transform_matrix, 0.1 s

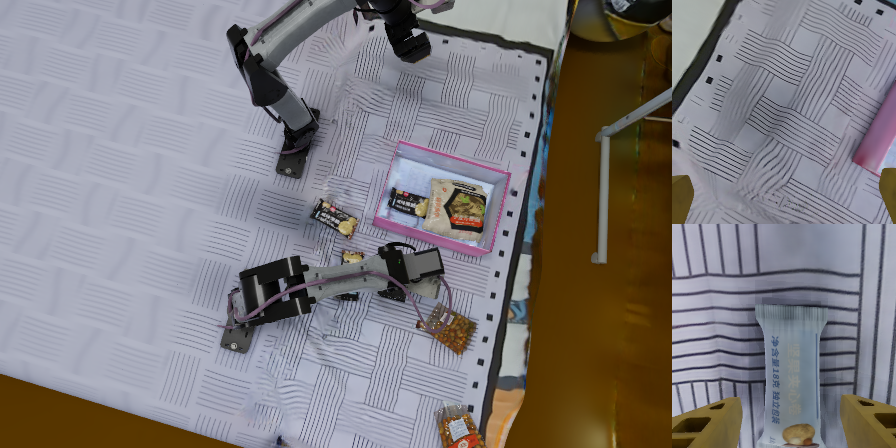R 344 -57 43, 21 3 -98, 1 -100 -3, 51. L 218 407 321, 44 26 -86, 51 -86 0, 94. Camera 215 -168 1097, -5 19 -98, 96 27 0
right matrix: 0.978 0.011 0.209 0.344 0.004 -0.999 0.033 -0.057 0.209 -0.032 -0.977 0.043; gripper: 0.051
left matrix: 0.736 0.512 0.443 0.218 0.442 -0.859 0.260 0.407 0.513 0.004 -0.858 0.321; gripper: 0.094

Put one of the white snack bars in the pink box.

right matrix: 0.985 0.004 0.171 0.342 0.002 -1.000 0.014 -0.060 0.171 -0.013 -0.985 0.013; gripper: 0.046
left matrix: 0.736 0.512 0.442 0.218 0.442 -0.859 0.260 0.407 0.513 0.004 -0.858 0.321
